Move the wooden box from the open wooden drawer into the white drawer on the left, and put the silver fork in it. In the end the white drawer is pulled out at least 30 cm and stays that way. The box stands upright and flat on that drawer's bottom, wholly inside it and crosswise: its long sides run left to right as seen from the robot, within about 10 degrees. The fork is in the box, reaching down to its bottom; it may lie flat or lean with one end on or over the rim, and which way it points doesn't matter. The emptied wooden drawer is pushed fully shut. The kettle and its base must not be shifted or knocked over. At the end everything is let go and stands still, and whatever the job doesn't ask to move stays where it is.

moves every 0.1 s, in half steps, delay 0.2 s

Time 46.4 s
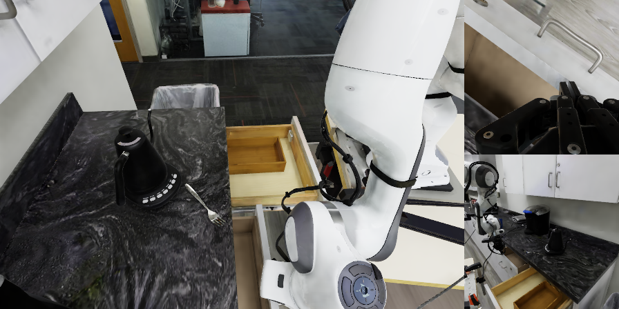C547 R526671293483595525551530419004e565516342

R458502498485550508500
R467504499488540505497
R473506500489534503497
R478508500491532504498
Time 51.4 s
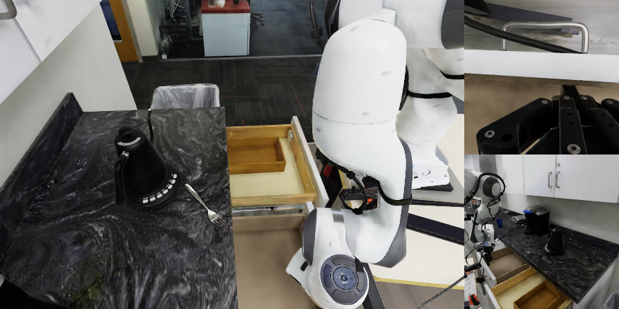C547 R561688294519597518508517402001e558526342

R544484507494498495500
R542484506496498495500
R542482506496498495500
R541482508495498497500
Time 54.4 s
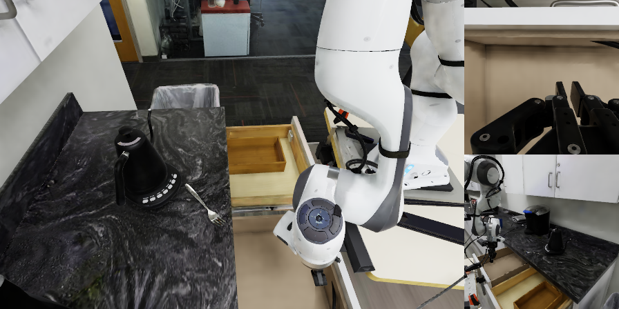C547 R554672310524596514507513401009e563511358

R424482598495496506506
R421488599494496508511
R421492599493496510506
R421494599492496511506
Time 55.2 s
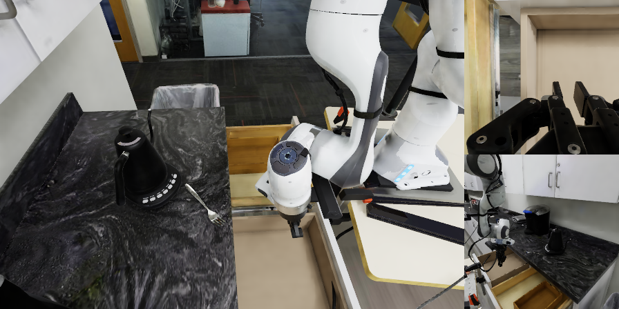C547 R545670336522597510505509401021e566505371

R426500608494494511505
R426500610495494509505
R428502611495492509500
R427502613495492509500
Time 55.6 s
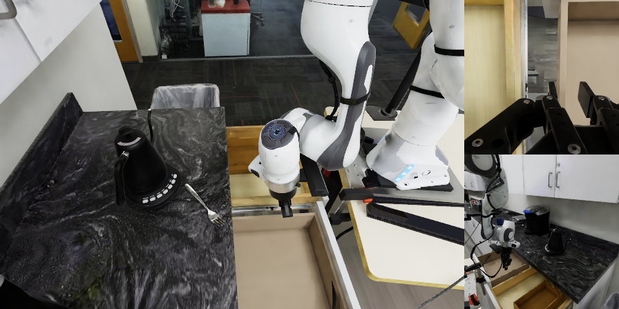C547 R541670350521597508505507400028e567504378

R429504614495492509500
R430506617496492507508
R429508619496492507508
R426510619496492507506
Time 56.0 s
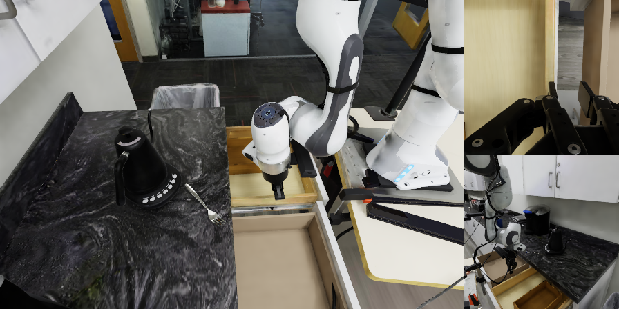C547 R538670363520598505505505400029e568504384

R425512621496494507500
R425516621496494507500
R427520622497494505500
R430522617495494504507
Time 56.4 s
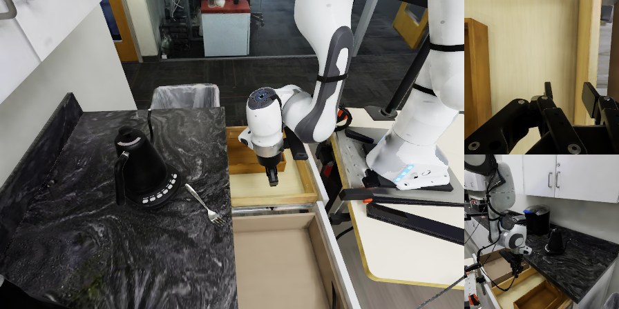C547 R534670378519598504505503400037e570505391

R435524608496494503507
R440524597496494503505
R445522588
R448520579
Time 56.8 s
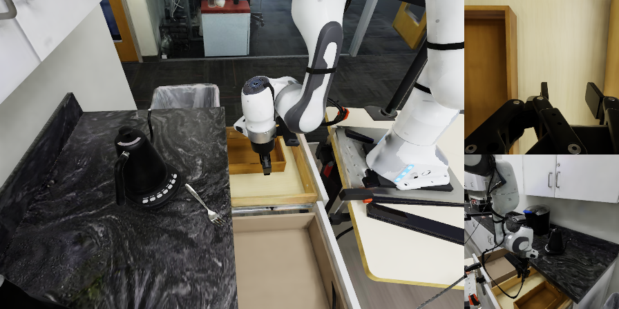C547 R530671390518598502506501400044e571506397

R451518572
R457516561
R460514558
R460514558
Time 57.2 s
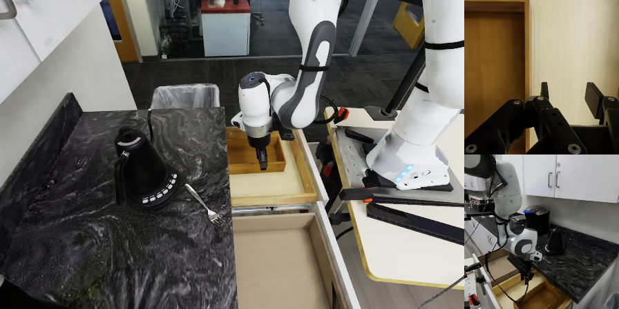C547 R528672396517599501506500400043e571508401

R460514563
R459514565
R460514567
R463514562
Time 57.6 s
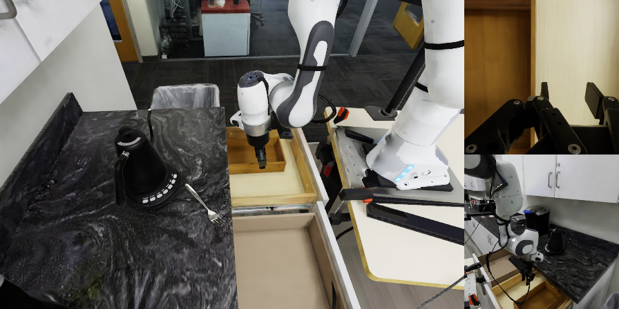C547 R527672398517599501507500400043e571508402

R464514556
R465514549
R466512548
R466512548
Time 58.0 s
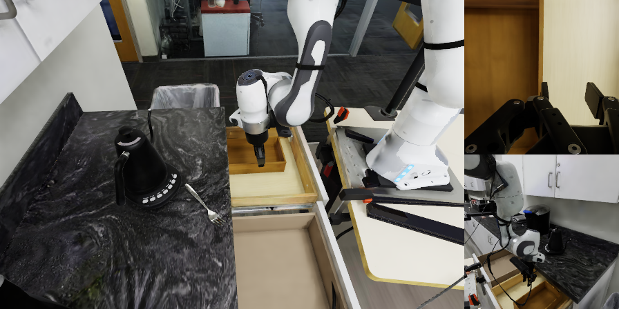C547 R527673400517599501507500400043e571509403

R466512548
R466510543
R466506534
R471502521
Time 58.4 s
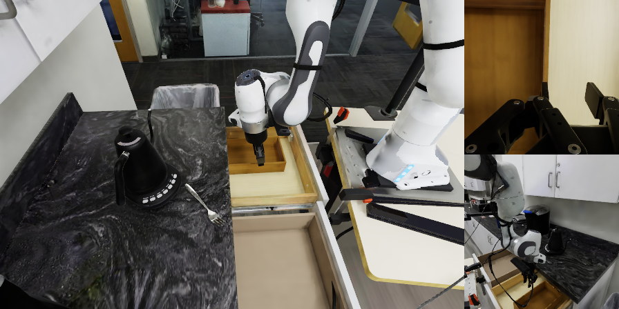C547 R526674402518598501508500400043e570510404

R478498511
R489496503
R496494498
R502494496
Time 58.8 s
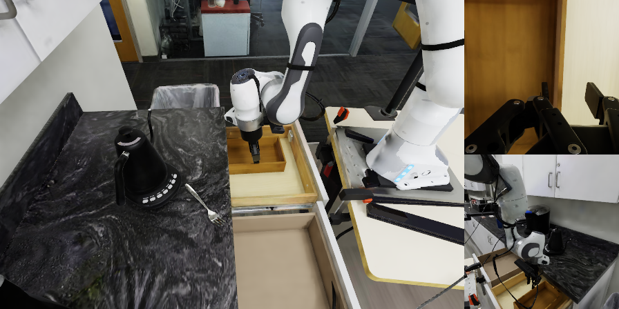C547 R522675406517598502508500400043e569512406

R503494495
R502494496
R504494497
R504496497
R504496500
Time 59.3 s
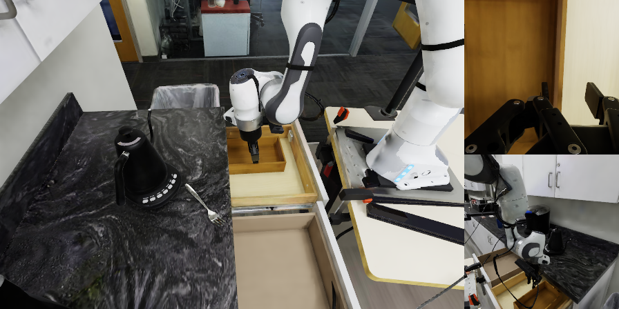C547 R522675406517599502508500400043e569512406

R504496500
R504496500
R504496500
R504496500
R503496499
R502496501
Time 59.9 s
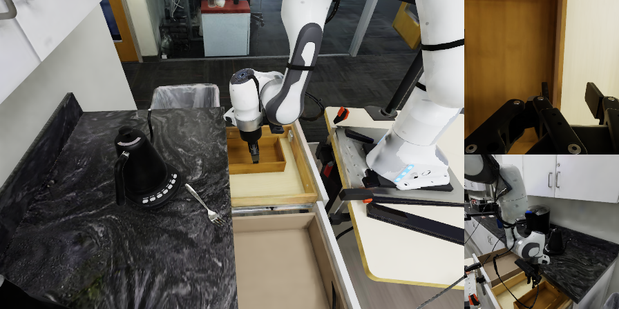C547 R522675406517599502509500400043e569512406

hold
hold
hold
hold
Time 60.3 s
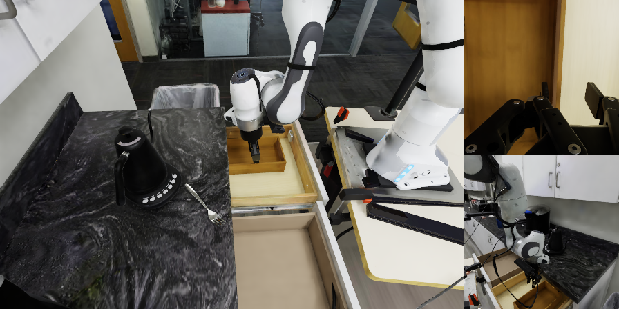C547 R522674405517599502509501400043e570511405

hold
R501532503498502499500
R502562505
R500572504
R490596502496502503487
R480610499495502504487
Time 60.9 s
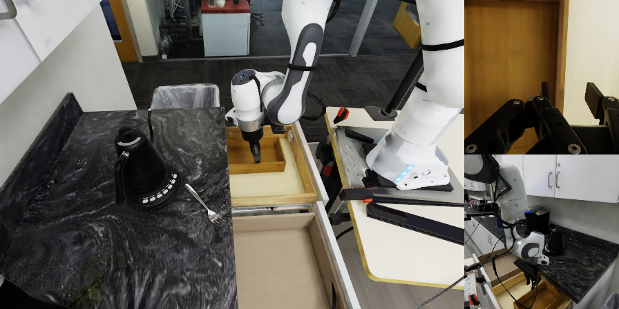C547 R524676407518598503508502400043e568513405

R479602498495502504490
R477588497
R477570497
R476548499
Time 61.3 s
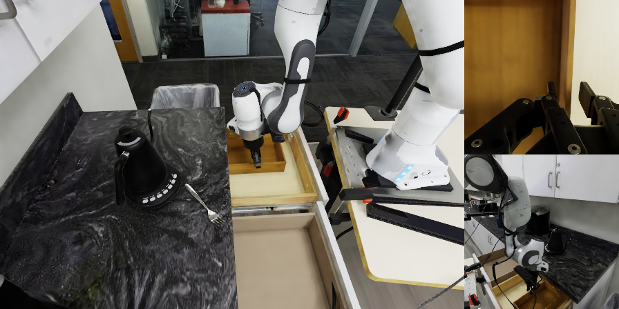C547 R525686407519598502507501400030e563520406

R478534500
R480526499497500505474
R483524498497500505474
R483522498498502504473
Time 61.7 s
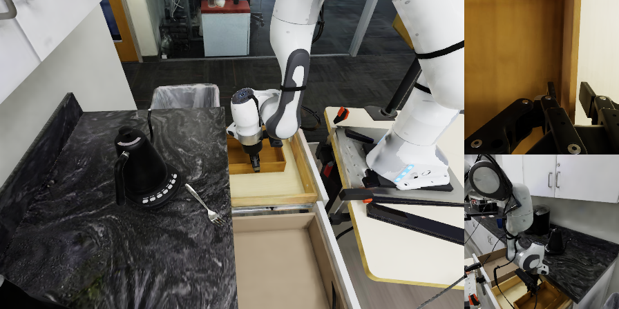C547 R525691407519598502507501400029e560525407

R488522498498502504483
R490518497499500502493
R492518498499500502493
R493498496499500502493
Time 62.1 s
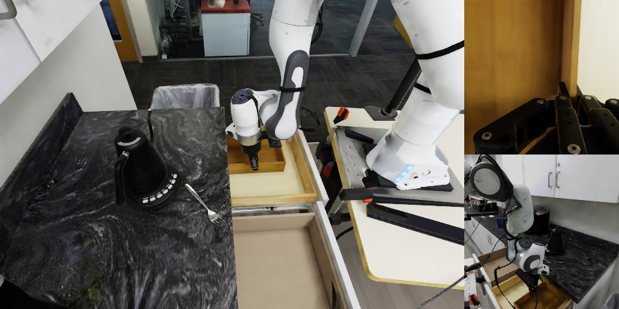C547 R524692407518598502507501400007e560525407

R496478495
R515474472
R535470451
R554468431
R567462420
R572456418500502500493
R568450422
R551424432
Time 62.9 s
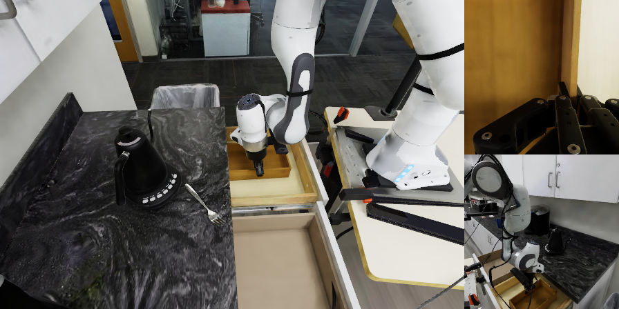C547 R529692397518598501507499400007e559523403

R535398442
R523364460
R517336475
R533320484505492498493
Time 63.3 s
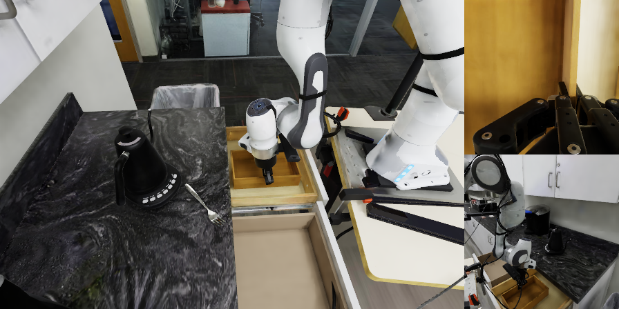C547 R534687386517598500507498400007e560518396

R538356500504490497493
R554356501505482496493
R567364492505468496493
R575358478505456496493
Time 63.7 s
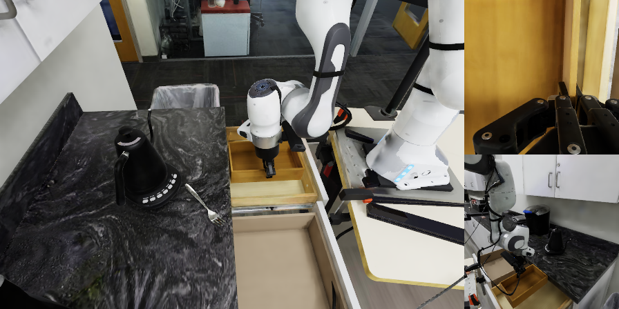C547 R533668380515599500508499400007e573503392

R576372467506446497493
R576388463510442498493
R568418456511440501493
R561444448511440501493
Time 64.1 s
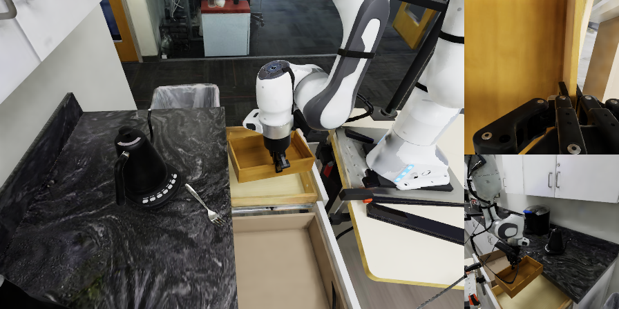C547 R538652373516599500527496404007e588491384

R556464444509442500493
R551476437507444499493
R545482436507444499493
R540484433507444499493
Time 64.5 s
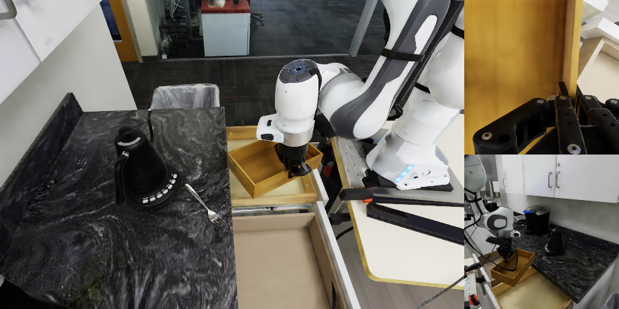C547 R545646361514599507554498416007e599486372

R535484433506446501493
R531486433506446501493
R525486434506446501493
R518488435506448501493
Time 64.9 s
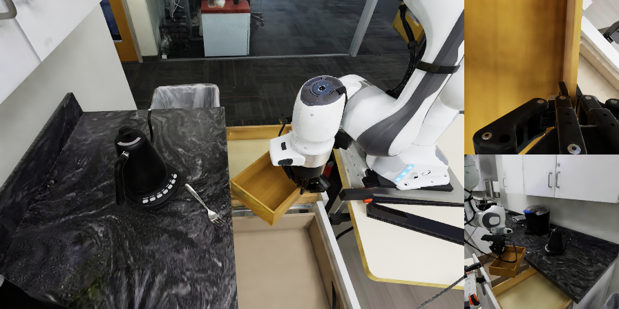C547 R550645347512599510574498433007e602485366

R509490430506450501493
R501494424506452501493
R498500418504458500493
R494504411504462497493
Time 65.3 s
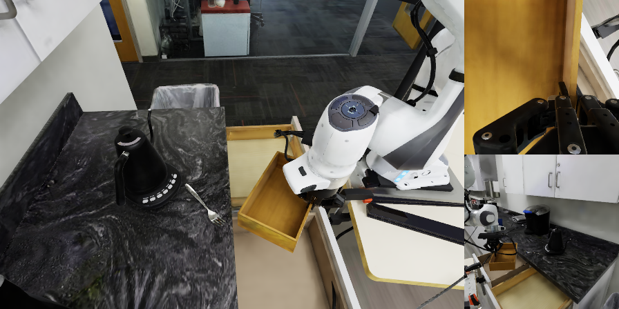C547 R553645334507599513589500454007e602486364

R493506410504466497493
R488512410505468496493
R485520411505468496493
R484524415505470496493
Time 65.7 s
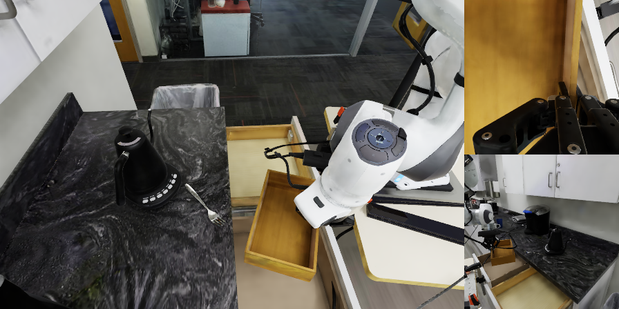C547 R553645321503599515596501473007e595488364

R483544424504472497493
R483560433504474497493
R485570442505478498493
R487582460505482498493
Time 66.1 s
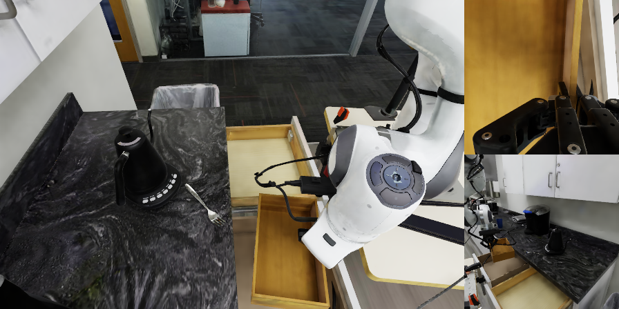C547 R552650307501599515599501489007e583494362

R487590473505486498493
R486594484505490498493
R487596491504492500493
R486596493502492501493
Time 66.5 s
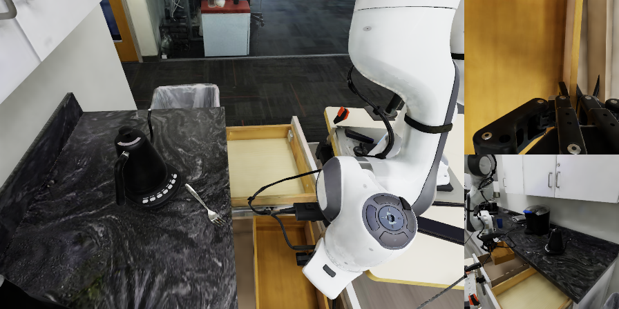C547 R552662302500599516600500499007e570504357

R487592491499494502493
R489592490499494502493
R489590490
R489586487499494502493
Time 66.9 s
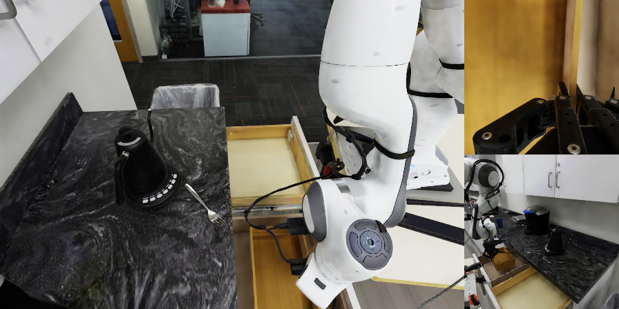C547 R552677303500598518600499502007e561516352

R490562485
R488552485
R488540485
R487534486
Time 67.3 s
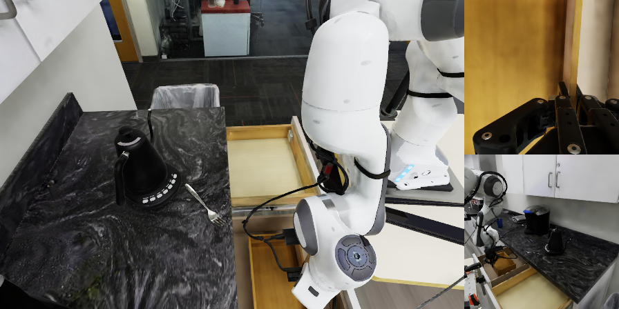C547 R552690303500598519600499505007e556526347

R489528487
R490522488
R490516488
R490512488
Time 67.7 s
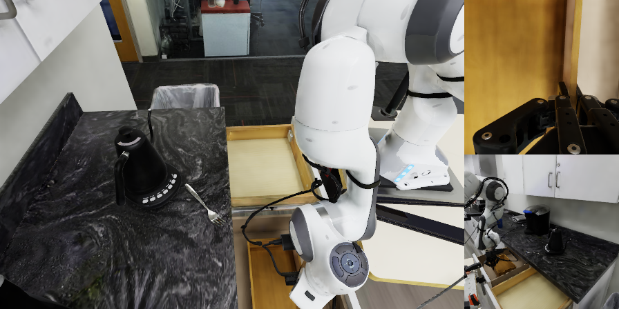C547 R551697303500598519600499505007e554532344

R492508489
R493510492
R496512491
R495512493
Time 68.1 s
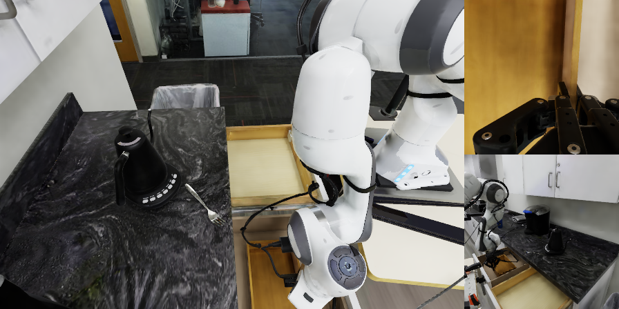C547 R551700303499598519600500505007e553535343

R496510491
R496510491
R496510491
R496510491
R496510491
R496510491
R496510491
R496510491
R496510491497498501524
R496510491497498501524
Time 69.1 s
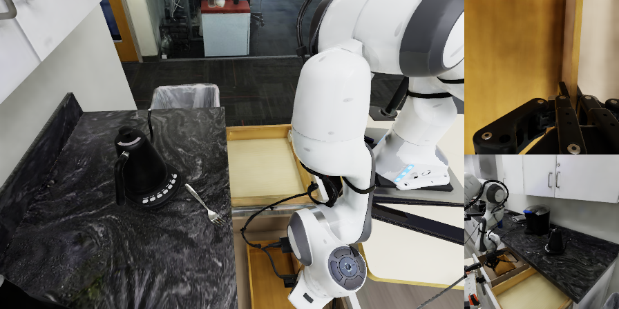C547 R551700303499598519600500505007e553535343

R496508491497498501528
R497506492498500499518
R497472494498500499508
R497442496
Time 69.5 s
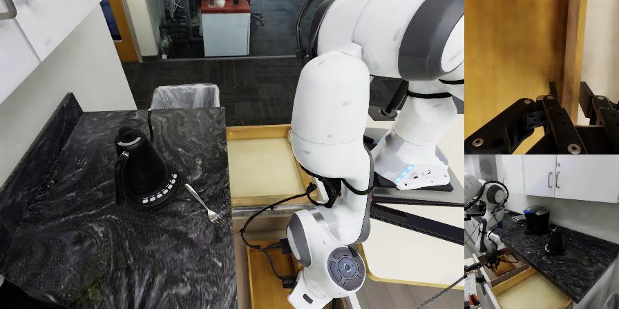C547 R550701302499598518600500506032e553536342

R496394500
R498350504
R490322524501494498500
R495354540505494498500
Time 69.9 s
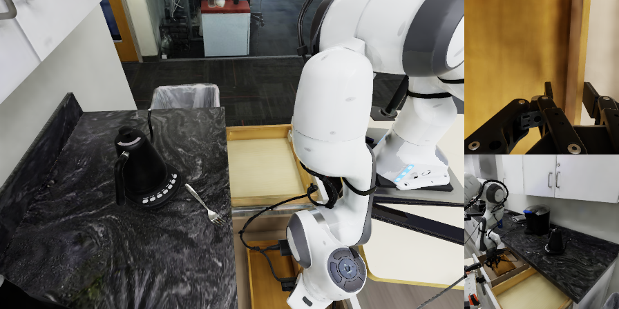C547 R549697299499599516600501505036e554533343

R491354561507490499500
R483376575510486498500
R472386584508482497500
R458404593508478497500
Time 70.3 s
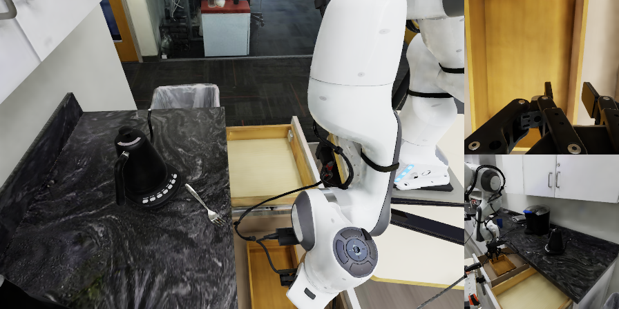C547 R545678298498599513600501507036e560518350

R454418598508476497500
R454432596509476496500
R456438592509476496500
R458440589509476496500
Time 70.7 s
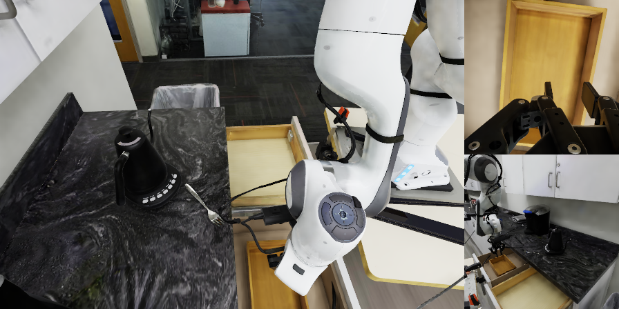C547 R535667306496599513599502516036e565509359

R460440585506476497500
R458440584506474497500
R458440584506474497500
R461442583507474495500
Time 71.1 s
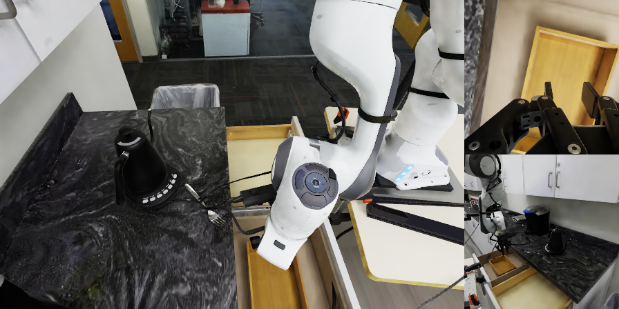C547 R525661315494599513596502526036e567505365

R460444581507476495500
R456448581507476495500
R455450578506476497500
R446458573506476497500
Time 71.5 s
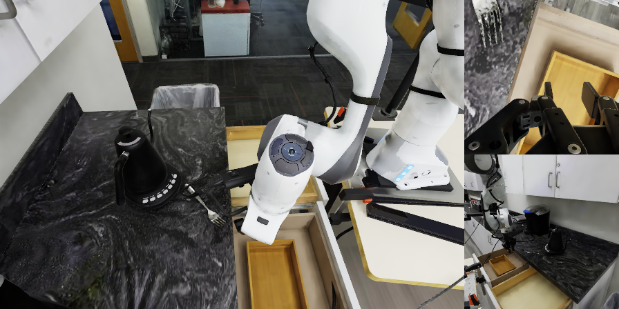C547 R514654326492599512592503538036e571502372

R441464570505476494500
R439470565505478494500
R435480559505480494500
R432492552504480493500
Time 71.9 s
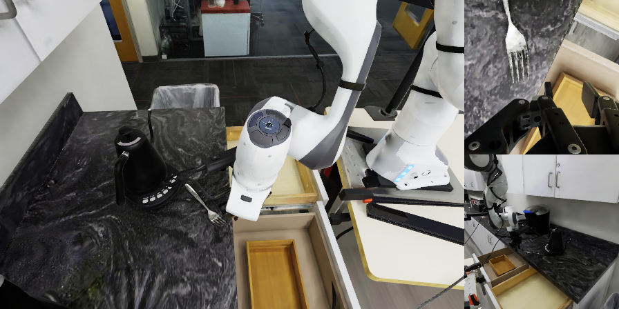C547 R505650334490599512588503547036e572500375

R430502547502482492500
R432512544501484489500
R438518540501486489500
R447520533501488489500
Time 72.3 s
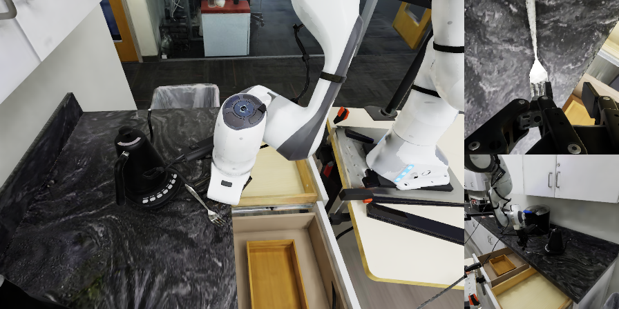C547 R493647341487598513584504555036e570502379

R459518526500488491500
R468514522500490491500
R479508518502492492500
R485504519502494492500
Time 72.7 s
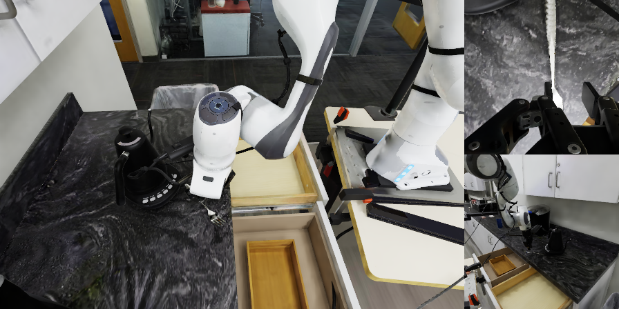C547 R484650345488599512581503559036e565507381

R488502519502494492500
R490502519502494492500
R492502520502494492500
R492502520502494492500
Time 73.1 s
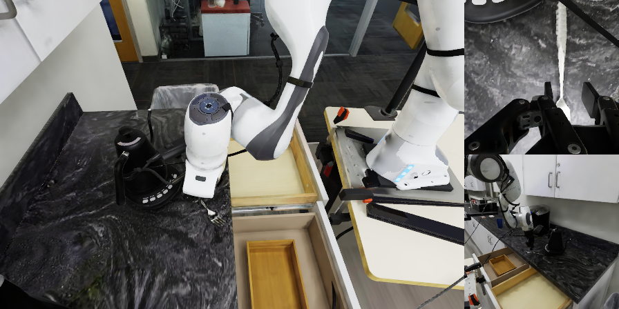C547 R480651345488599512580503561036e563510382

R494502520502494492500
R500502518501496494500
R503500515499496493500
R509500514501498494500
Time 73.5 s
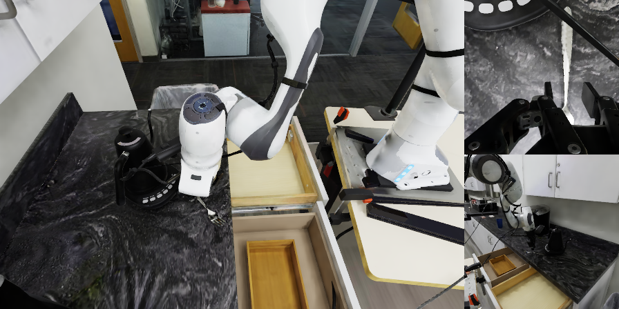C547 R477651347487598512579503562036e562511383

R510498512501498494500
R510498512501498494500
R510498512501498494500
R510498512501498494500
R508496506501498494500
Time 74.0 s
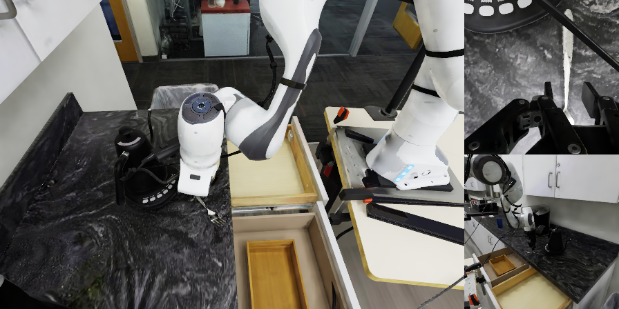C547 R477651347488599512578502562036e562511383

R506496501
R504496497
R502496496
hold
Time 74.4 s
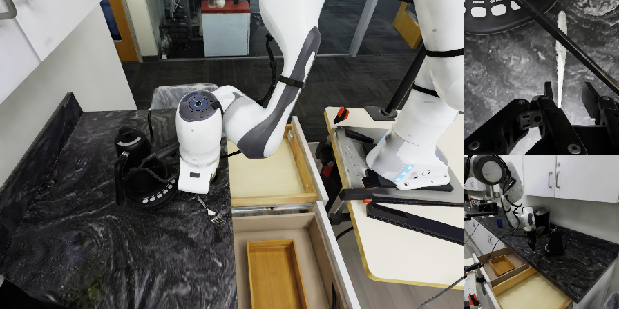C547 R478651349490599512578500563036e562511384

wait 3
R499506502
R499512502
R497512501
R497518501
R497524501
R495522502
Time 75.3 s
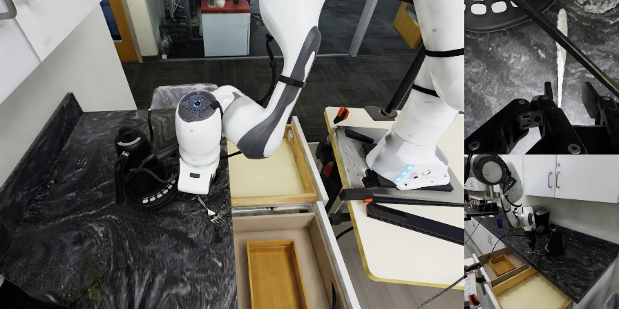C547 R478651348491599512578499563036e562511384

R493524501
R491526500
R489524499
R488526498
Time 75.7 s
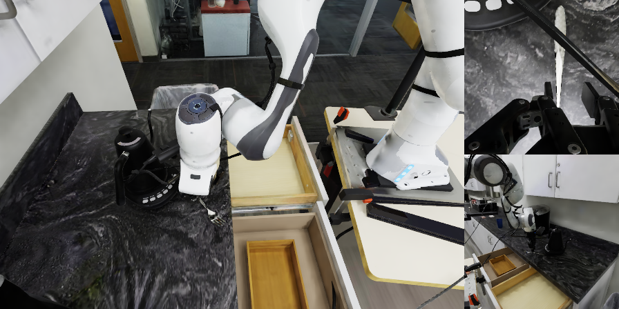C547 R479653348492599512578499563036e561512384

R488526498
R486524497502498505500
R487524495502498505500
R487526495501498507500
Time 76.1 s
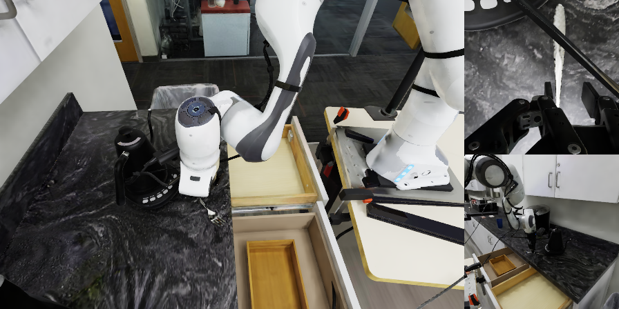C547 R479656349493599512578498562036e560514385

R487524495501498507500
R485526494501498507500
R485528494499500506500
R486524493499500506500
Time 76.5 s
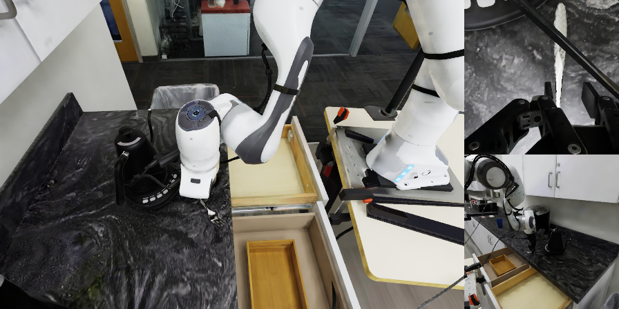C547 R479658349493599512577498563036e559515385

R486524493499500506500
R486524493501500507500
R485524494501500507500
R485524494501500507500
